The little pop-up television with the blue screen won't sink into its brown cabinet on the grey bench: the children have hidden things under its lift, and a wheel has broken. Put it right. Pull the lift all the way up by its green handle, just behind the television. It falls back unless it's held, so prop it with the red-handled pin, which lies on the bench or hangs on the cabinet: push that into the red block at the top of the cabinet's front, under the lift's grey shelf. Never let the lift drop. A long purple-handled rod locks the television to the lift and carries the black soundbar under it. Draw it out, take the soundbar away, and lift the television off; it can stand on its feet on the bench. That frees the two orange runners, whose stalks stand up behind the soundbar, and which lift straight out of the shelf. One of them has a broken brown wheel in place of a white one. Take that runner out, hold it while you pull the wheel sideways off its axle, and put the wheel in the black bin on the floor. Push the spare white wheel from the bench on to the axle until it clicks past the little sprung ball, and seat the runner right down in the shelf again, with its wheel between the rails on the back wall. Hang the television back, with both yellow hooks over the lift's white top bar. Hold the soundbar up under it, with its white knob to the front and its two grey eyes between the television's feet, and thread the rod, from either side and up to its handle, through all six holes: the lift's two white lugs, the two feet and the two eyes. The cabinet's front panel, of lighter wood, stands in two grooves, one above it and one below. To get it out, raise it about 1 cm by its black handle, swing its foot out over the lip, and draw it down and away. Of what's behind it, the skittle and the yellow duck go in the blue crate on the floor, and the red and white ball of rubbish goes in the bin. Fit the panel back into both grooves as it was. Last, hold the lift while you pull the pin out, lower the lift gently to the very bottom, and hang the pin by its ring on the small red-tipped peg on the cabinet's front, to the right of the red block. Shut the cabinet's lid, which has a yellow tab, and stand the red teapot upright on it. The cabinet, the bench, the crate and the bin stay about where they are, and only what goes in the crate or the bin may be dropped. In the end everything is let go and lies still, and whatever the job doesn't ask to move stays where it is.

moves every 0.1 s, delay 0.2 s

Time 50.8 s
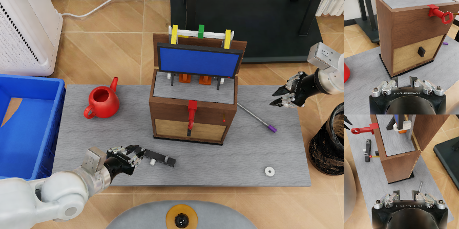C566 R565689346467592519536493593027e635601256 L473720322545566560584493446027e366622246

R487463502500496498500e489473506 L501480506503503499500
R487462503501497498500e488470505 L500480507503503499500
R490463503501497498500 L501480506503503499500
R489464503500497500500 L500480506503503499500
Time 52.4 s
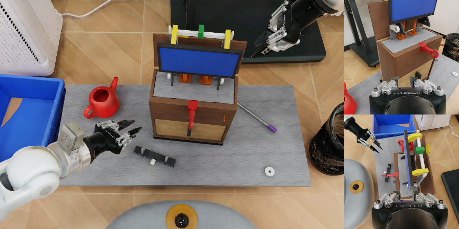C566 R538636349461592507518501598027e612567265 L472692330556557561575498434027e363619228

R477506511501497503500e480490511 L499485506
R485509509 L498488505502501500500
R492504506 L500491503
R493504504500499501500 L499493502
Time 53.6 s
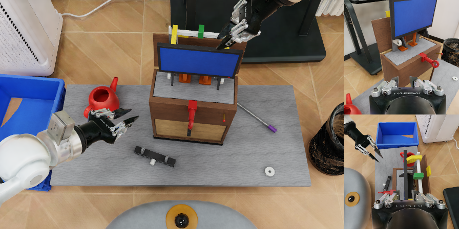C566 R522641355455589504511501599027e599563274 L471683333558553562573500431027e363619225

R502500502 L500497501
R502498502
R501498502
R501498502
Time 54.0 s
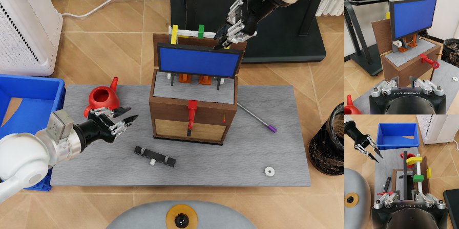C566 R520642355455589504510500599027e597562274 L471683334558553562572501431027e363619224

R501498501
R501498501
hold
hold
hold
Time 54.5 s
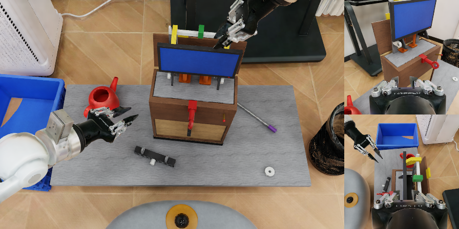C566 R521641356455589505510500599027e597562274 L471682334558553562572501431027e363619224

R496508501
R492514501
R491515498
R491513497
R493511499
R494510498
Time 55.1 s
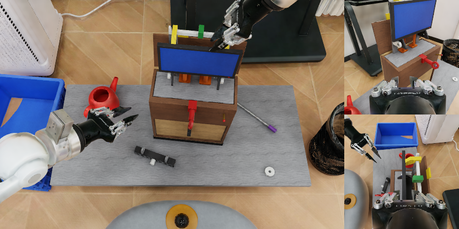C566 R518646357455589506511499599027e597563276 L471682334558553562572501431027e363619224

R494508498
R494508498e493497501
R494509499e493496501
R497509499
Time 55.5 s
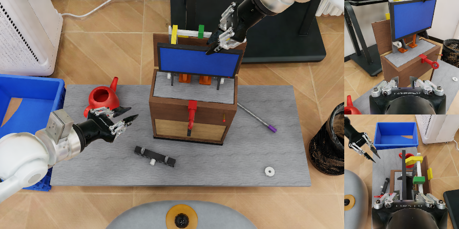C566 R516649356454589505511500599027e596563277 L471682334558553562572501431027e363619224

R498505499
R498504498
R499503499500500500472
R499503499500500500472
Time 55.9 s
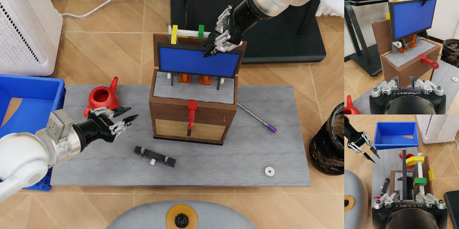C566 R515650357455589505511499599027e594563277 L471682334558553562572501431027e363619224

R499502498499500500482
R500502500500500500490
R500502500500500500490
R500502500500500500490e497497499
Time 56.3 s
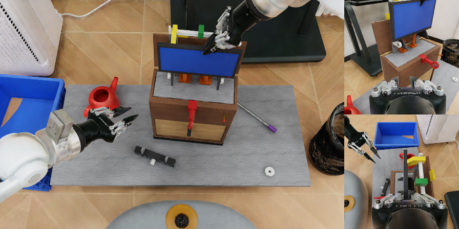C566 R515651356454589505511500599010e594562277 L471682334558553562572501431027e363619224

Re497497499
hold
hold
hold
R500497500
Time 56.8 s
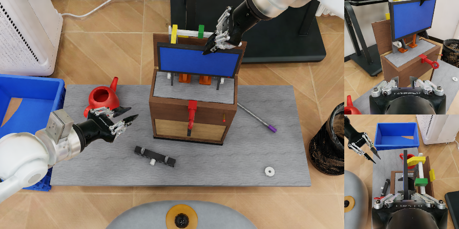C566 R515651356454589505511500599010e593562277 L471682334558553562572501431027e363619224

R500493500
R500490500
R499487501
R499486501
R498486500
R498490500
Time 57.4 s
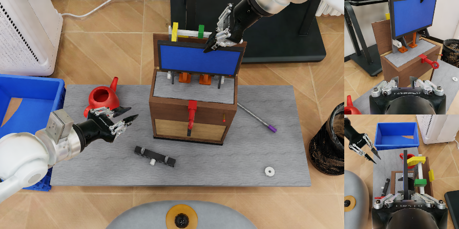C566 R515648356455589505511500599010e593561276 L471682334558553562572501431027e363619224

R498494500
R498496500
R498496500
R499497500
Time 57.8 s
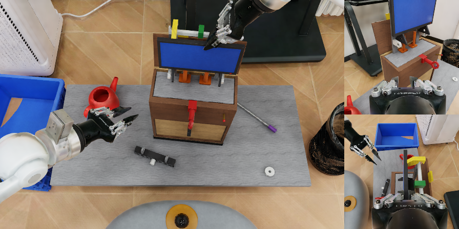C566 R515646356455589505511500599010e593560276 L471682334558553562572501431027e363619224

R499498500
hold
hold
hold
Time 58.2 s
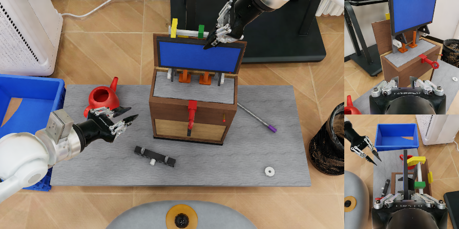C566 R515645356454589505511500599010e593560275 L471682334558553562572501431027e363619224

hold
R499500494
R499499488
R499500483
R499500483
R498501475
R497501467
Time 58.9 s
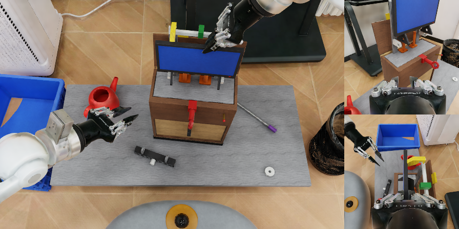C566 R514645351455589505511499599010e595558272 L471682334558553562572501431027e363619224

R505503465498497499490
R513505468497495498490
R524507476497494496490e504494487
R529508479497493495490e502494489
